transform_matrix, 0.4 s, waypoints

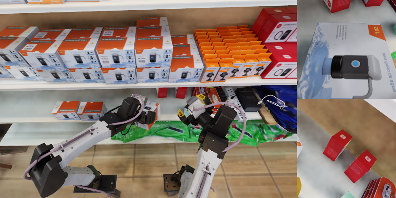R 267 -241 225, 90 36 -23, 43 -76 48, 93. L 302 -36 111, 61 -51 -61, -45 -85 26, 84. Camera -111 -55 748, 62 0 -78, -1 -100 -1
right matrix: -0.002 0.430 0.903 0.267 0.532 -0.764 0.365 -0.241 0.847 0.481 -0.228 0.225; gripper: 0.093
left matrix: 0.655 -0.453 0.605 0.302 -0.120 -0.853 -0.509 -0.036 0.746 0.261 -0.612 0.111; gripper: 0.084

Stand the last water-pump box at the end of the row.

right matrix: -0.329 0.668 0.667 0.259 0.535 -0.451 0.715 -0.173 0.778 0.592 -0.209 0.167; gripper: 0.094
left matrix: 0.607 -0.748 0.267 0.238 -0.265 -0.508 -0.819 0.038 0.749 0.427 -0.507 0.118; gripper: 0.052
